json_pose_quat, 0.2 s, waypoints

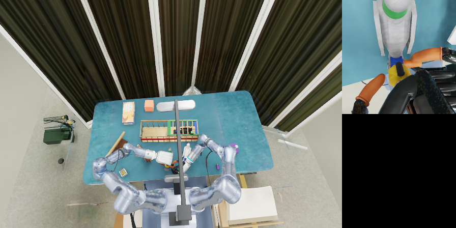R 234 20 53, 44 58 -69, -89 17 -43, 28, tips -37 93 115, -58 117 140, -43 77 79, -57 76 66, -73 78 57. L 240 52 87, -32 -5 -95, -24 -96 13, 46, tips 15 89 126, 34 133 143, 30 84 80, 44 81 69, 59 84 56. Camera -103 22 1354, 51 -1 -86, -6 -100 -2
{"right": {"position": [0.234, 0.020, 0.053], "rotation": [0.391, -0.641, 0.658, 0.057], "gripper": 0.028, "thumb": [-0.037, 0.093, 0.115], "index": [-0.058, 0.117, 0.140], "middle": [-0.043, 0.077, 0.079], "ring": [-0.057, 0.076, 0.066], "little": [-0.073, 0.078, 0.057]}, "left": {"position": [0.240, 0.052, 0.087], "rotation": [0.044, 0.978, -0.128, -0.155], "gripper": 0.046, "thumb": [0.015, 0.089, 0.126], "index": [0.034, 0.133, 0.143], "middle": [0.030, 0.084, 0.080], "ring": [0.044, 0.081, 0.069], "little": [0.059, 0.084, 0.056]}}

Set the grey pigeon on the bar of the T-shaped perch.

{"right": {"position": [0.230, 0.018, 0.052], "rotation": [0.385, -0.646, 0.656, 0.056], "gripper": 0.035, "index": [-0.058, 0.116, 0.139]}, "left": {"position": [0.239, 0.053, 0.085], "rotation": [0.040, 0.978, -0.131, -0.156], "gripper": 0.053, "thumb": [0.015, 0.090, 0.125]}}
